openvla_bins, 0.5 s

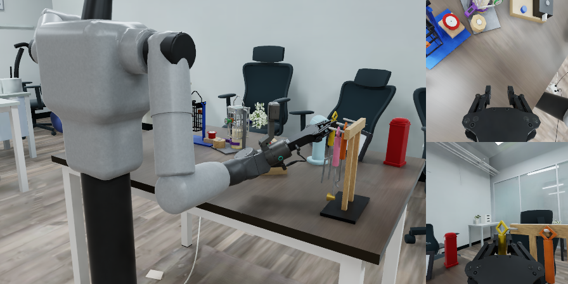R 332 -51 1007, 89 -44 -12, 1 29 -96, 14. L -169 -167 1442, 49 87 -6, 11 -13 -99, 32. Camera 417, 0 -97 -26

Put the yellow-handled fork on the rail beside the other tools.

136 131 124 128 128 128 0 128 128 128 128 128 128 114
